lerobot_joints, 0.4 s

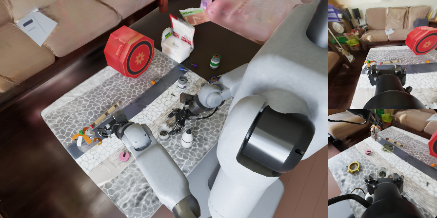R joints -50 55 -35 105 47 -38 28, 343 14 82, 44 37 -82, 64 -77 0, 88. L joints 67 -67 -15 -102 -27 34 -12, 539 209 180, 81 -11 -58, -14 -99 -2, 88. Camera 28 449 992, 36 -46 -82, -79 -62 0
{"right_j1.pos": -50.1, "right_j2.pos": 54.6, "right_j3.pos": -35.3, "right_j4.pos": 105.1, "right_j5.pos": 47.5, "right_j6.pos": -38.1, "right_j7.pos": 28.4, "right_grip.pos": 100, "left_j1.pos": 67.3, "left_j2.pos": -66.7, "left_j3.pos": -15.4, "left_j4.pos": -102.2, "left_j5.pos": -27.1, "left_j6.pos": 34.0, "left_j7.pos": -11.9, "left_grip.pos": 100}

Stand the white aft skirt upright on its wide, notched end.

{"right_j1.pos": -44.3, "right_j2.pos": 55.3, "right_j3.pos": -42.0, "right_j4.pos": 100.7, "right_j5.pos": 51.2, "right_j6.pos": -33.8, "right_j7.pos": 29.4, "right_grip.pos": 100, "left_j1.pos": 67.3, "left_j2.pos": -66.7, "left_j3.pos": -15.4, "left_j4.pos": -102.2, "left_j5.pos": -27.1, "left_j6.pos": 34.0, "left_j7.pos": -11.9, "left_grip.pos": 100}
